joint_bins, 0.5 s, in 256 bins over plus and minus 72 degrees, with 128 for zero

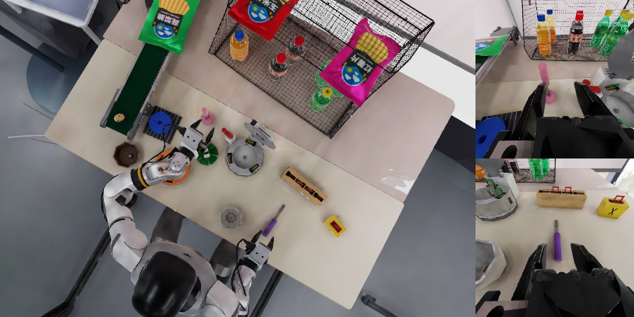R joints 43 -31 9 -51 29 21 -25, 186 -190 54, 85 -8 -51, -10 -100 0, 37. L joints -37 49 -30 -13 -70 28 42, 403 143 122, 93 -5 -36, -6 -100 -2, 43. Camera 263 -42 1268, 8 4 -100, 47 -88 0

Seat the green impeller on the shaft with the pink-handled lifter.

128 127 128 129 128 126 128 120 127 119 132 133 131 130 139 136
